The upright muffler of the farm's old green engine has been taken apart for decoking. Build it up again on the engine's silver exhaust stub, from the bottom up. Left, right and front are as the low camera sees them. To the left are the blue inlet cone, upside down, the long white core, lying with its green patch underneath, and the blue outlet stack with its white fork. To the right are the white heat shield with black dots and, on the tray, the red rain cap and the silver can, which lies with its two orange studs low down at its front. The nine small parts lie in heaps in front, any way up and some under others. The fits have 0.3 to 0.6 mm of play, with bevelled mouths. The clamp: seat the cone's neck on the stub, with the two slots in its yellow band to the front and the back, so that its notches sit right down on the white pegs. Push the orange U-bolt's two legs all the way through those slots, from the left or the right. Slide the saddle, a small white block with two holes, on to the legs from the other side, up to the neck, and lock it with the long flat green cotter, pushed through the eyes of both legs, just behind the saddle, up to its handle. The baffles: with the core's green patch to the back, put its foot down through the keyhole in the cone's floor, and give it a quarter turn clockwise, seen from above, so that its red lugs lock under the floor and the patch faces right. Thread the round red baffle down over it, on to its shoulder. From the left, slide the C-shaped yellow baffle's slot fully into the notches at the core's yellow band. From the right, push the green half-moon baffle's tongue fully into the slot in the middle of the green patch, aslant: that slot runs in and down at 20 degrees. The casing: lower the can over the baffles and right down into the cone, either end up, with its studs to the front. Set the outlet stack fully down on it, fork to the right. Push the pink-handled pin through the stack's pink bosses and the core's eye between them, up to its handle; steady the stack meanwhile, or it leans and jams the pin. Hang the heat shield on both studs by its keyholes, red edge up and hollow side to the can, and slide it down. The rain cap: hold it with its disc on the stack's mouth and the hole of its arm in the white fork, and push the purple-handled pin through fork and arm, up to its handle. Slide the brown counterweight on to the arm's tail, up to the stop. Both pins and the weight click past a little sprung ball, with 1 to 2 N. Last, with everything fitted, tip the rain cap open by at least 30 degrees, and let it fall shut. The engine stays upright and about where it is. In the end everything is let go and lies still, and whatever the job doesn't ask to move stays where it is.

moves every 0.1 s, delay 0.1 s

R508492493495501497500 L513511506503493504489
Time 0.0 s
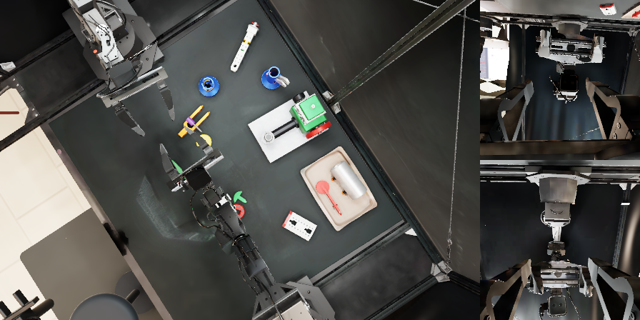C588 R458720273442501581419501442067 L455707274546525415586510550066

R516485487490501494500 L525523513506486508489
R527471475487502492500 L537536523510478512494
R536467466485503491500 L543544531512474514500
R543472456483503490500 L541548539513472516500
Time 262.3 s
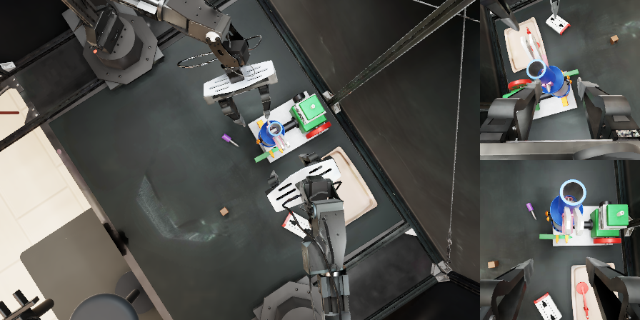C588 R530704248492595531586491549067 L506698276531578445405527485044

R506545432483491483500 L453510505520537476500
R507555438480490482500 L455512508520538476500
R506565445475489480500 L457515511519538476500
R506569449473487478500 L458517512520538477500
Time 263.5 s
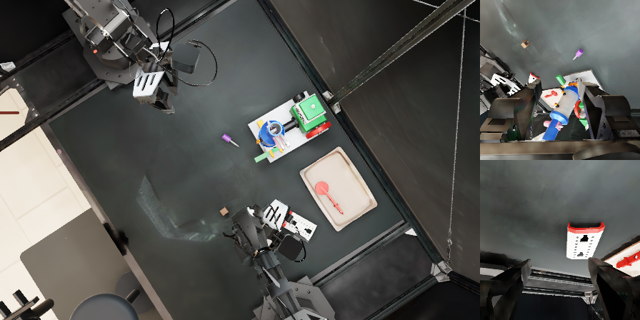C588 R534753207554579471549498587067 L461710291534582455525538589044

R505505491496499496500 L482526519520536478500
R504504492496499497500 L485525518519534479500
R505504492496500497500 L492521513515525485500
R505505492496500497500 L496516508510517491500
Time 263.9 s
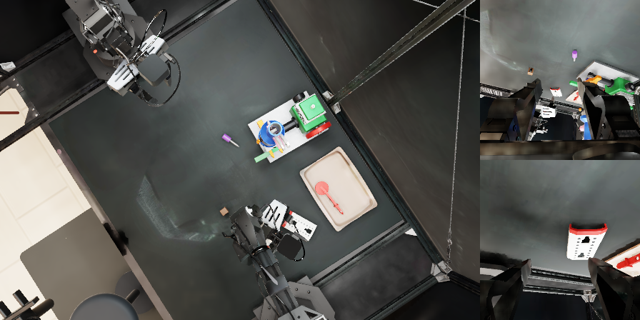C588 R534754207555578470549499587067 L454717298538581456566509574044

R503503494497500498500 L500511504506508496500
R502502496 L502509501504503499500
R501501498 L503507500503501500500
L503506499503501500500
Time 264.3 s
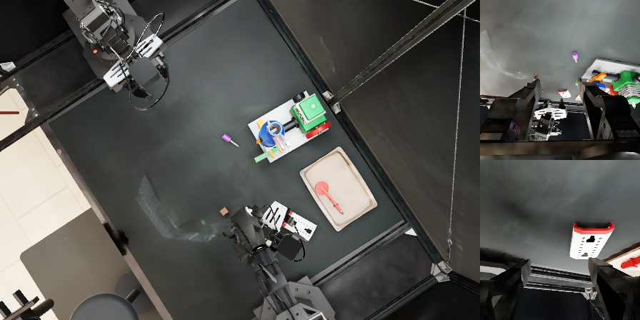C588 R535755205557576468549500587067 L453718299538581456571504570044

L503507499503501500500
L503507499503501500500
L503506500
L502503500
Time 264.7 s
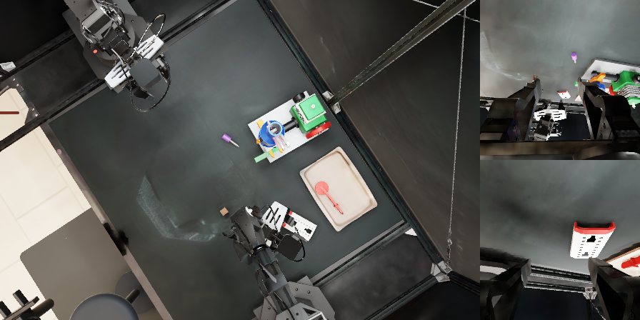C588 R535755205557576468549500587067 L454719299538582457572503569044

hold
hold
hold
hold
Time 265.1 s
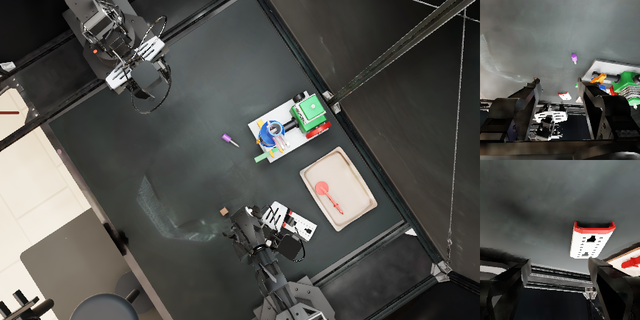C588 R535755205557576468549500587067 L454719298538582457572502569044

hold
R506503504
R512506507
R520509511
R525510514
R518507509
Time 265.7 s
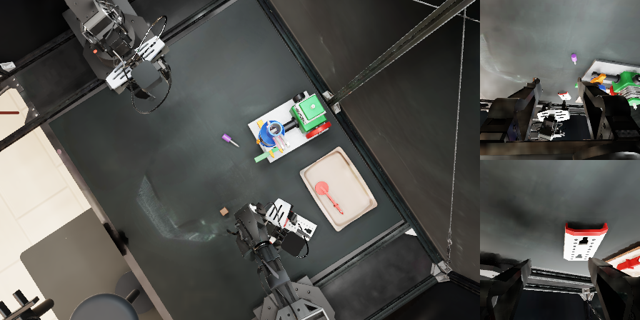C588 R540757208557576469549499587067 L454720299538582457572502569044

R515507508501500500500
R514508508
R513508507
R511509504
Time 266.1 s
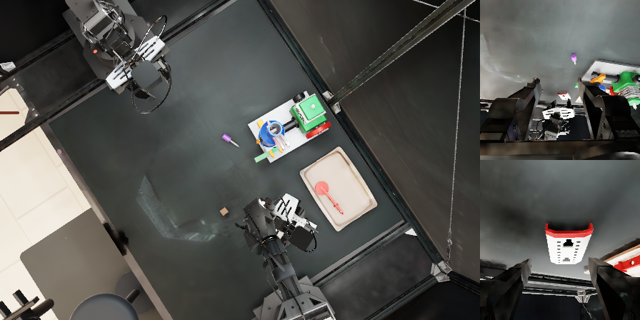C588 R545760211557576470549498587067 L454720299538582457572502569044

R509510501
R506509501
R506509499
R505509499
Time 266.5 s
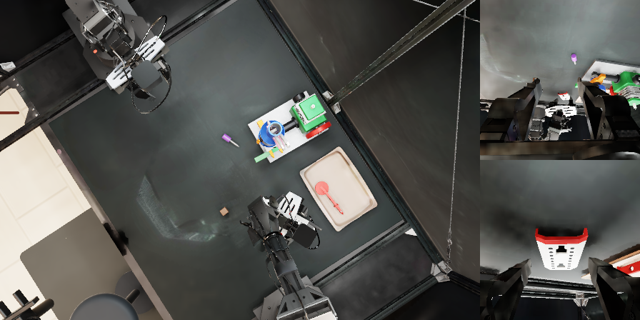C588 R546763211557576470548498588067 L454720299538582457572502569044

R505508499
R504506500
R503504499
R503504499
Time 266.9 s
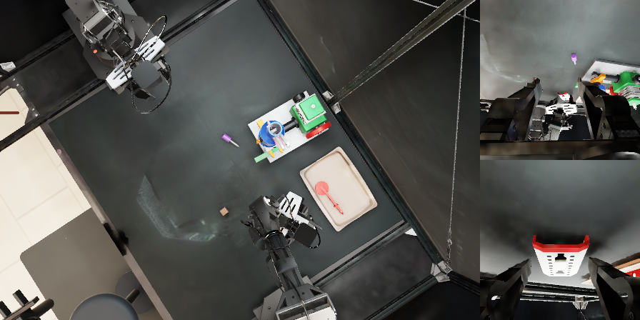C588 R547765211557576470548499588067 L454720299538582457572502569044

R503503499
R503502499
R503500500
R503500499
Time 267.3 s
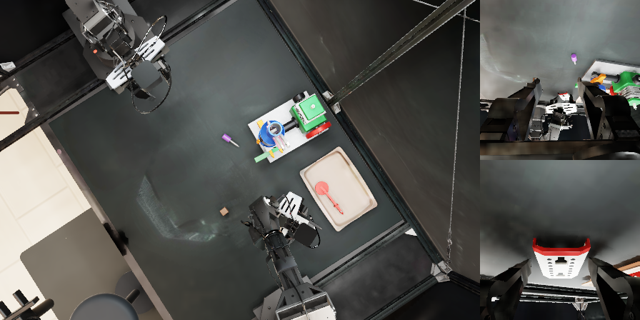C588 R547766211557576470548499588067 L454720299538582457572502569044

R503500499
R503500499
R502500500
hold
R500500501500500500460
R500500501500500500460
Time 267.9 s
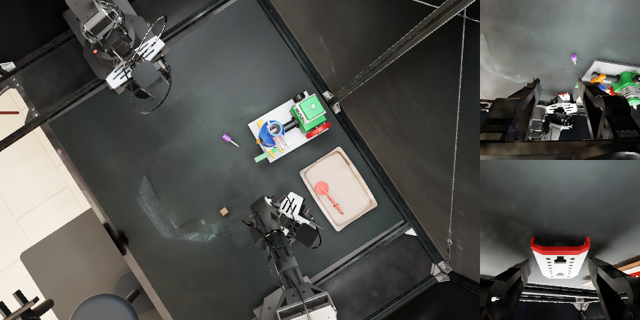C588 R548766211557576469548499588053 L454720299538582457572502569044

R500500501500500500460
R500500500500500500460
R500500500500500500460
R500500501500500500460
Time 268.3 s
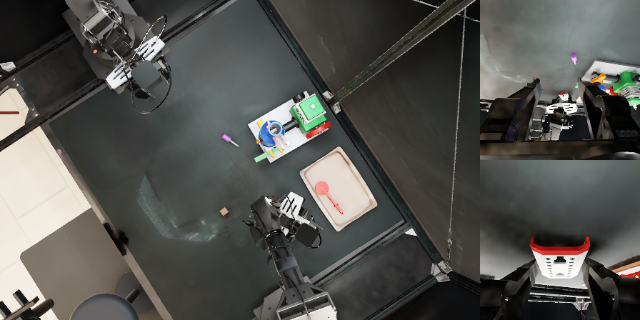C588 R548766211557576469548499588050 L454720299538582457572502569044

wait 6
R499491500
R499483501
R497473502500496502490
R494467504499492504490
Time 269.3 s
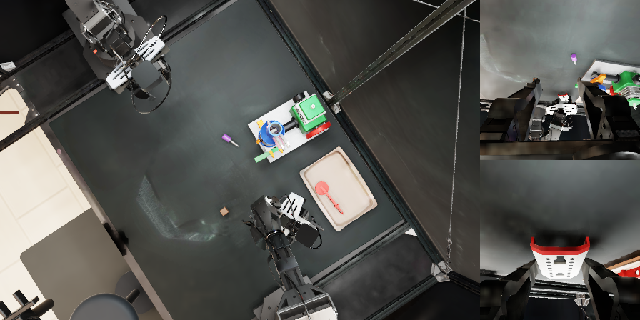C588 R548763210558575468548500588050 L454720299538582457572502569044

R489467507495480506490
R484469509492470508490
R481472512489461509490
R480474515487457509490
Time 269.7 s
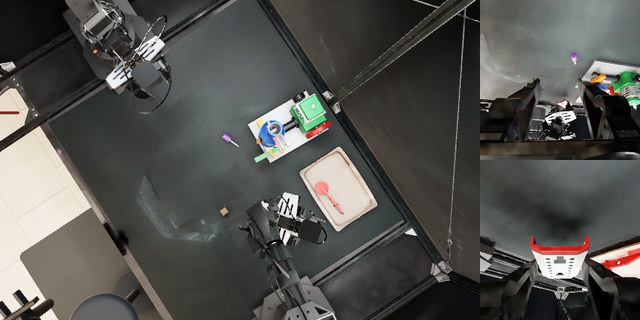C588 R544753212560577477517515597050 L454720299538582457572502569044

R480475517486456507490
R480475518485456506490
R480475519485456504490
R479475520485456503490
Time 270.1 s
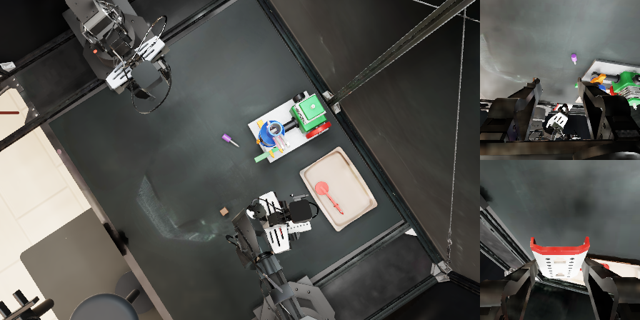C588 R538746218562578493463537585050 L454720299538582457572502569044

R478476521484457501490
R478476521483456500490
R479476522483457498490
R478476523483457497490
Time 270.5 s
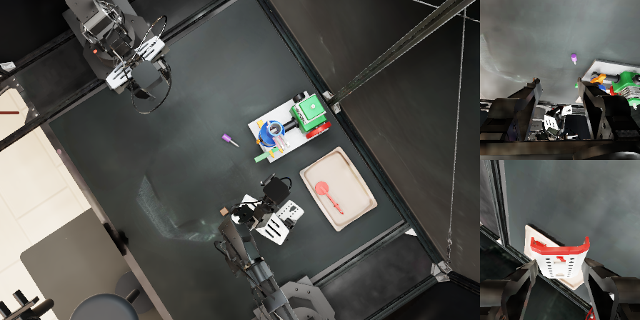C588 R532741223562578504430553548050 L454720299538582457572502569044

R477477525483458496490
R477478525482458495490
R477480527482459492490
R476483528481459491490
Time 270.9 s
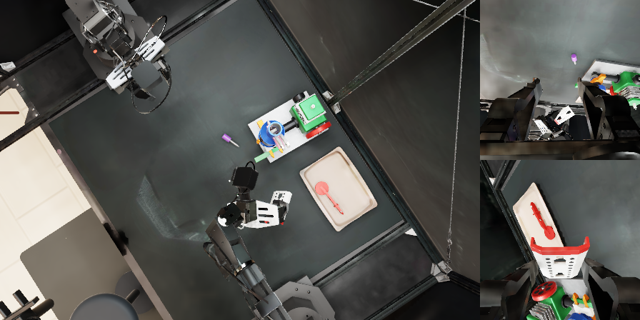C588 R526734230561577516423563492050 L454720299538582457572502569044

R475484529480459489490
R476485530480460488490
R476488532479461487490
R476489533479462486490
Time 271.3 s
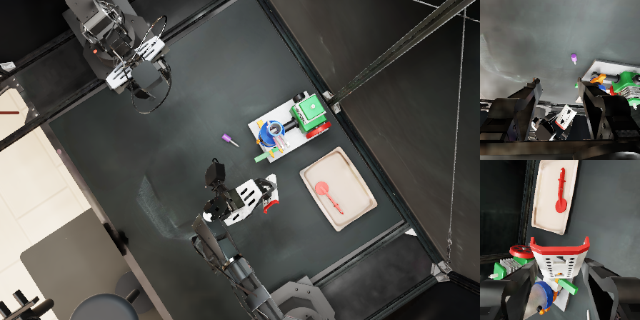C588 R519730240562574526456560434050 L454720299538582457572502569044

R477492534478463485490
R478493535478464484490
R479497537477465483490
R481499539477466482490
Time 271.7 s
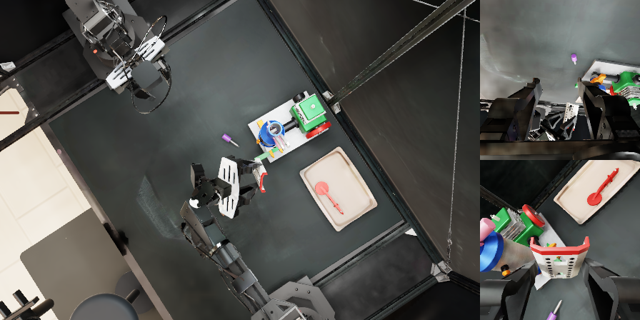C588 R513729251565570531504537407050 L454720299538582457572502569044

R484503539477469482490
R488506538478472483490
R494505529484481488490
R497502521490488493490
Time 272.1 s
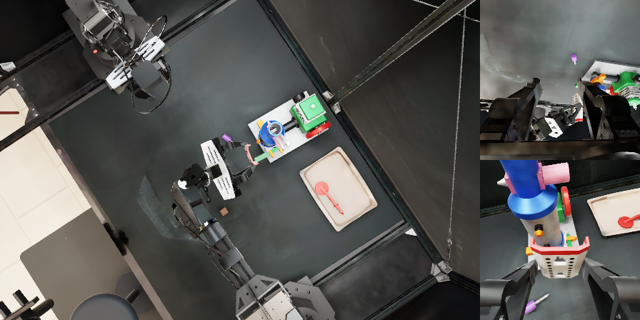C588 R510733263568565534541504409050 L454720299538582457572502569044

R497497512496494497490
R496494506500497500490
R497492504
R496493503
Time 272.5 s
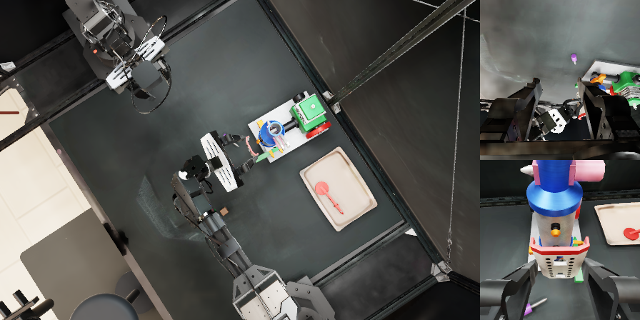C588 R511734265569564533545498411050 L454720299538582457572502569044

R496493502
R496493502
R496493502
R497494501
R498495501
R499495500
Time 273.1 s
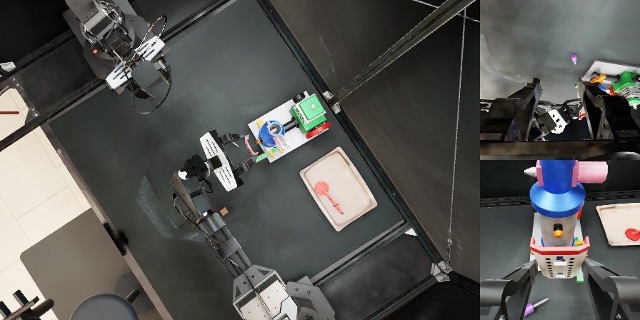C588 R510734266569564534545499411050 L454720299538582457572502569044

R499496500
R499496500
R499497500
R499498499
hold
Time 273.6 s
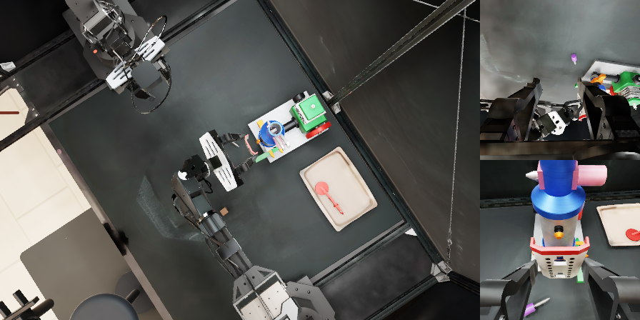C588 R510733266568565534546499411050 L454720299538582457572502569044

hold
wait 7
R502502501
R504502502499499500490
R507502504
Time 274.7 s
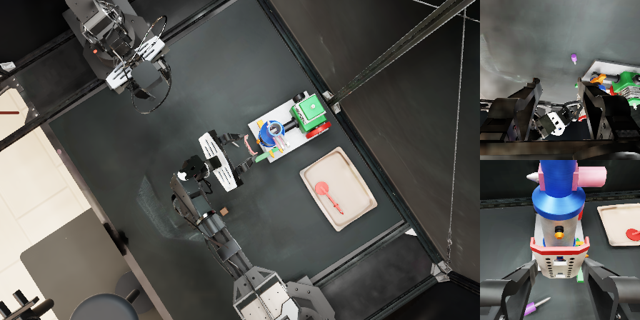C588 R510733266568565535546500411050 L454720299538582457572502569044

R510502504
R512501504
R514502505
R513502505
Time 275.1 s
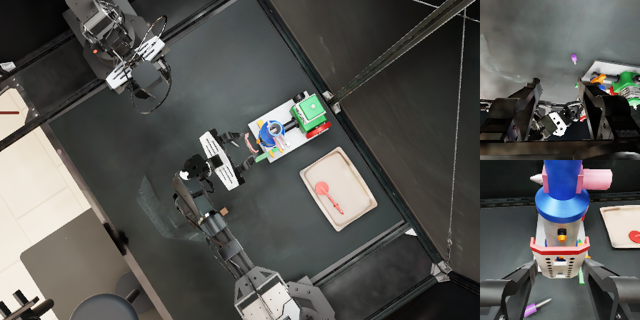C588 R511732268567565536548499412050 L454720299538582457572502569044

R512501504
R510501503
R508501502
R507502501
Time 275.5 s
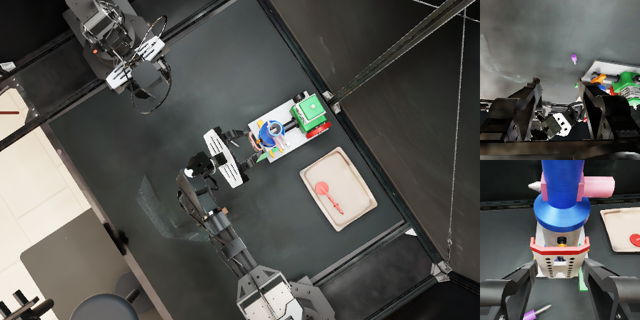C588 R513732269567565536547500412050 L454720299538582457572502569044

R507502501
R506501501
R505502501
R505502500
R505502501
R506502501
R505501501
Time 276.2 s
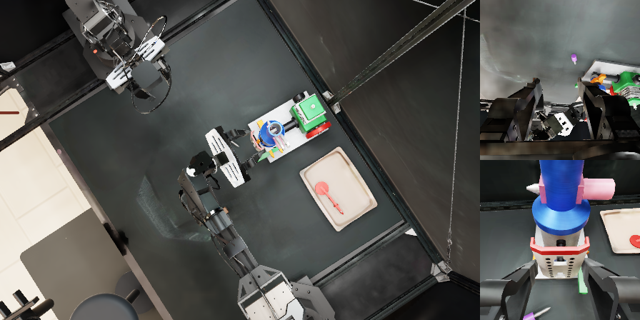C588 R515733269567565535547499412050 L454720299538582457572502569044

R504501501
R503500502
R505500502
R506500502
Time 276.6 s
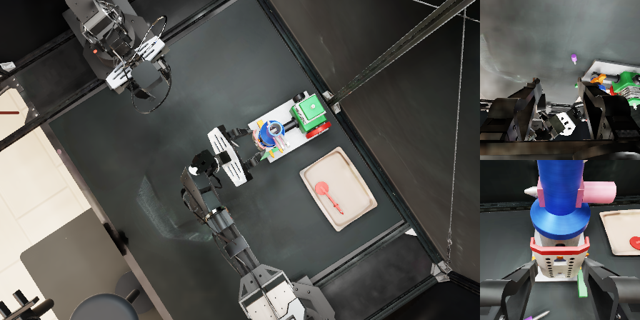C588 R516733269567565535547499412050 L454720299538582457572502569044

R504500502
R503500501
hold
hold
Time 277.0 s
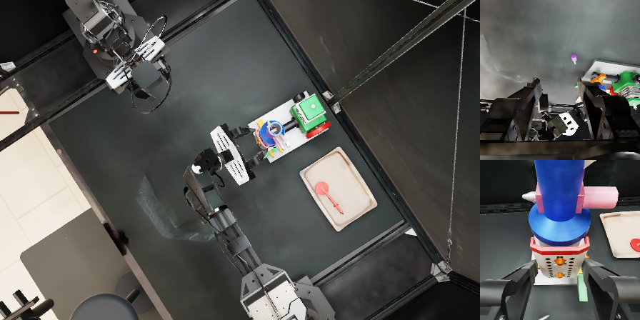C588 R517733270567565535547499412050 L454720299538582457572502569044

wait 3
R500501500
R500503500
R500505500
R500507500
R500508500
R500509500
R500510500
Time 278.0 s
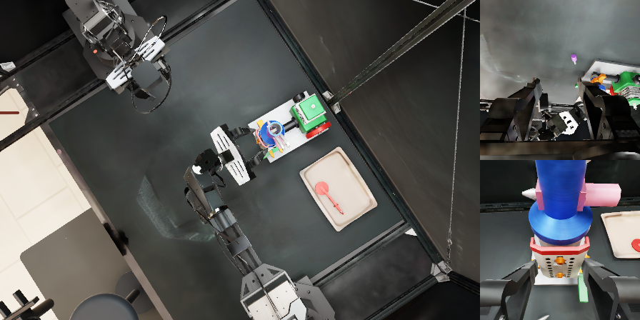C588 R517734270567565536548499412050 L454720299538582457572502569044

R500512500499501501490
R499512499
R500513499
R500512499
R500512499
R500512499
R500512499
R500512500
R500512500
R500512499
R500512500
R500512499
R500512499
R500512499
R500512499
R500512499
R500512499
R500512499
R500510499
R499509499
R499507498
R498505499
R498503498
R497501498
R497500499
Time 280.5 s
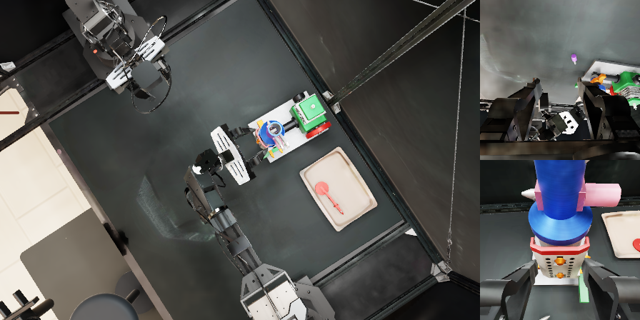C588 R517734270567565536547500412050 L454720299538582457572502569044

R497500499
R498502500
R498504500
R498505500
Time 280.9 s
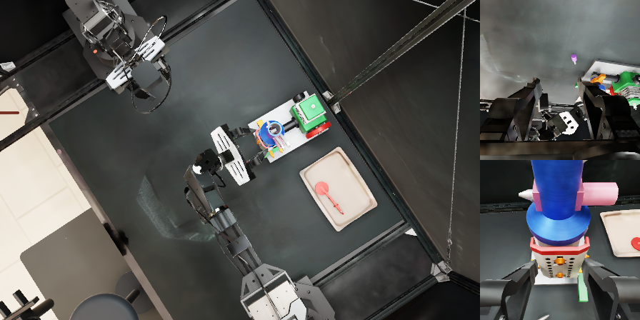C588 R517734270567565535547500412050 L454720299538582457572502569044

R498507500
R498509500
R498511500
R498512500
R499512499
R498512499
R499512499
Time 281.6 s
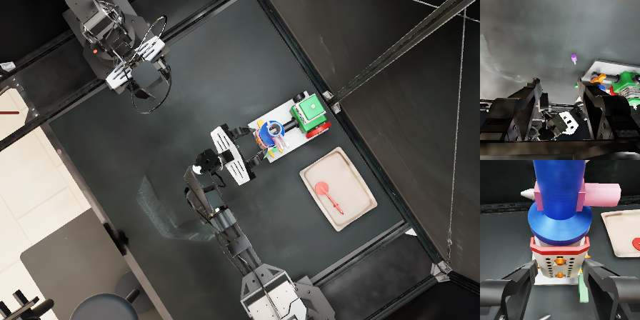C588 R517734270567565536547500412050 L454720299538582457572502569044

R498512499
R497512499
R497512499
R497512499
R498512499
R498511499
R498511499
R498511499
R498511499
R498511499
R498511499
R499510499
R499508499
R500506500
R500504500
R500502500
R501500500
hold
R501499500
R501501500
R501503500
R501505500
R501507500
R501509501
R501511501
R501510500
R501511500
R501511500
R501512500
R501511500
R501511500
R501511500
R501511500
R501511500
R501511500
R501511500
R501512500
R501511500
R501511500
R501511500
R501511500
R500510500
R499508499
R498506499
R498504498
R497503498
R496500498
R496500498
R497499499
R497501499
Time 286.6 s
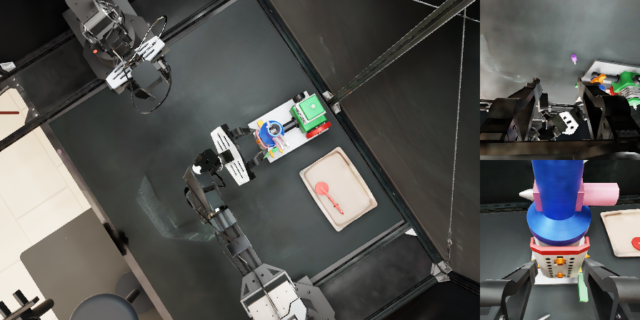C588 R517734270567565535546500411050 L454720299538582457572502569044

R497503499
R497505500
R497507500
R497509500
R498511499
R498511499
R497511499
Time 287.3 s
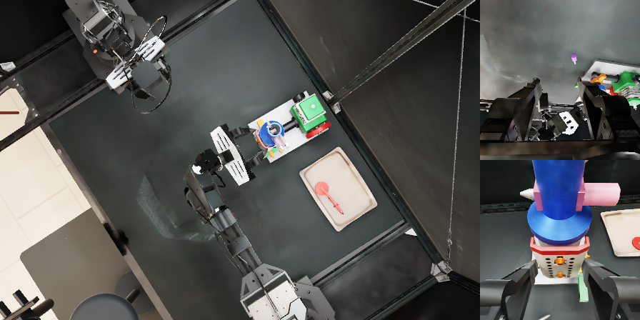C588 R517734270567565536547500412050 L454720299538582457572502569044

R498511499
R498511499
R498511499
R498511499
R498511499
R498511499
R498511499
R498511499
R498511499
R498511499
R498511499
R498511499
R498511499
R498510499
R499508499
R500506499
R500504500
R500501500
R500499500
R501498500
R501497501
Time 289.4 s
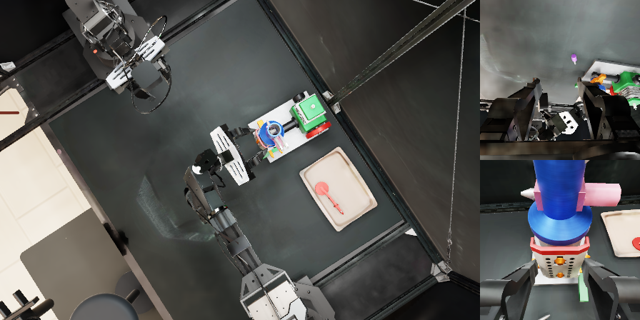C588 R517734270567565536547500412050 L454720299538582457572502569044

R502497502
R502498502
R502498501
R502498501
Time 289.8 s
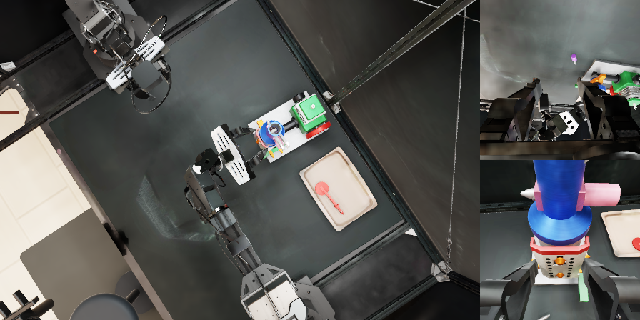C588 R517734270567566535547499412050 L454720299538582457572502569044

R502498501
R502498501
R502498501
R502498501
R501498501
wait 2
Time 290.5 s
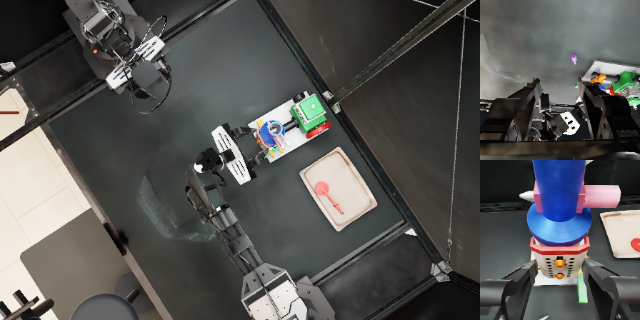C588 R518734270567566534547499411050 L454720299538582457572502569044

R498499501
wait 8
R500502500
R500503500
R500505500
R500506499
R500508499
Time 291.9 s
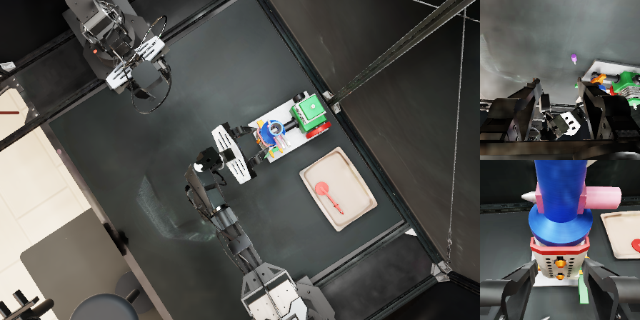C588 R518733271567566535547499412050 L454720299538582457572502569044

R500509499
R500511498
R500510497
R500510497
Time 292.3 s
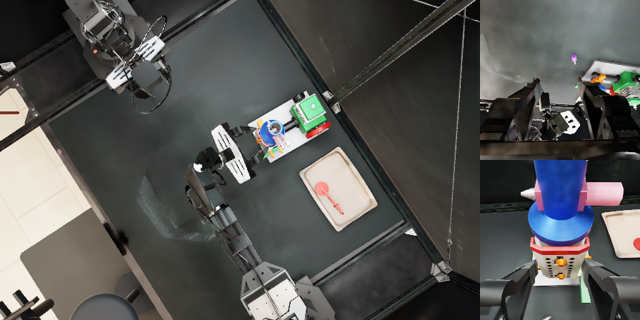C588 R517734271567565535547500412050 L454720299538582457572502569044

R500511497
R500511497
R500510498
R500510498
R500510498
R500510498
R500510498
R500510498
R500510498
R500510498
R500510498
R500510498
R500510498
R501510498
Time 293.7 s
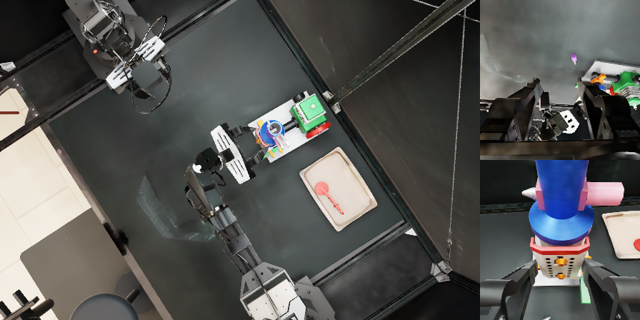C588 R517734271567565536547500412050 L454720299538582457572502569044

R500509497
R499508497
R499507497
R498506497
R498505497
R498504497
R498505497
R499503498
R499504498
R498504498
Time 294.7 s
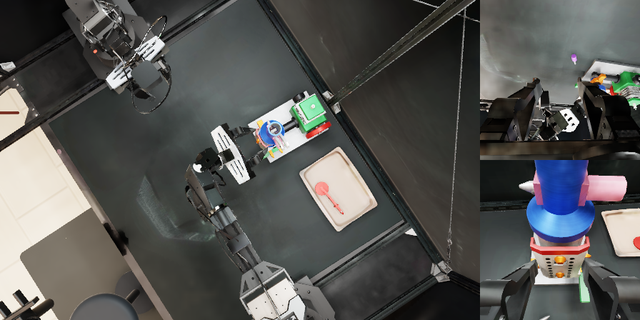C588 R517736271567565535547499412050 L454720299538582457572502569044

R499505498
R499505498
R499504498
R499504498
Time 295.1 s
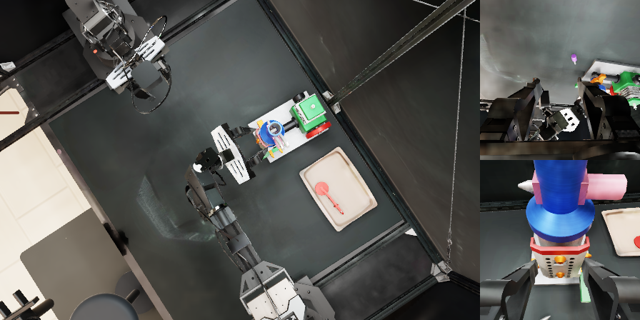C588 R517736271567565535546500411050 L454720299538582457572502569044

R499504498
R499504498
R499504498
R499504498
R499504498
R499504498
R500504499
R500504499
R500504498
R500504498
R500503498
R500503498
R499503499
R499503499
R500503498499500500514
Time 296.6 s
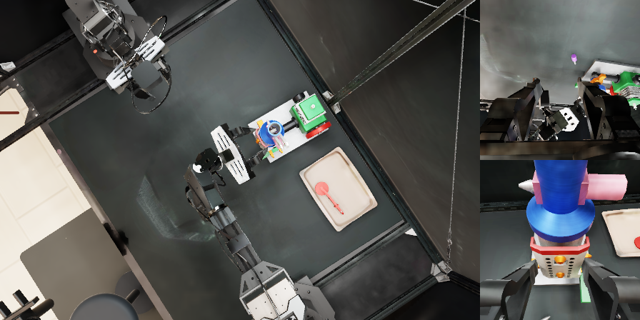C588 R517736271567565535547500412050 L454720299538582457572502569044

R500504498499500500514
R499504498499500500511
R500497501
R500496501
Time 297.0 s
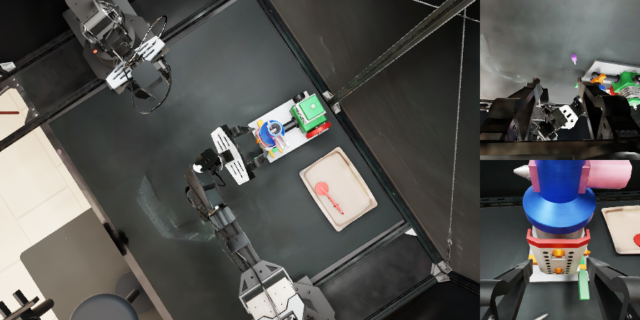C588 R517738270567566534547498412063 L454720299538582457572502569044

R500497501
R500496501
R500497501
R500497500
R499498500
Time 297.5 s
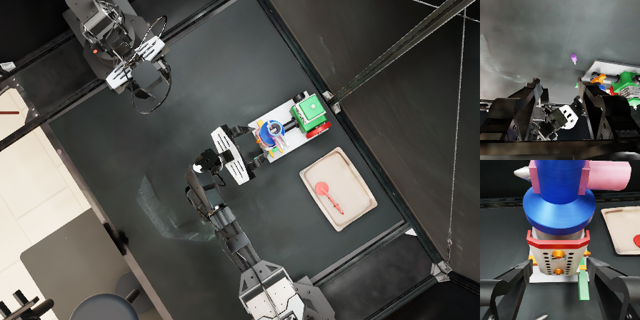C588 R517737270567565534547498412063 L454720299538582457572502569044

R499498500
R500498501
R499498501
R499498500
R499498501
R500498500
R500498500
R500498501
hold
R493492496
R486484492501500501500
R481473491507502506500
R480465491512503512500
R490461495520509521465
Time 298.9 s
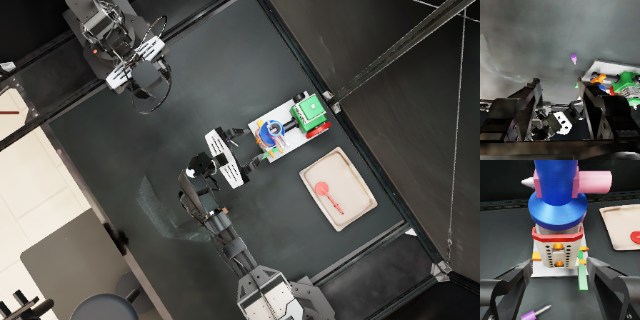C588 R511730267565566537545507411063 L454720299538582457572502569044

R500463498525514528465
R509474493525519533479
R513485488522523535500
R515498479516527536500
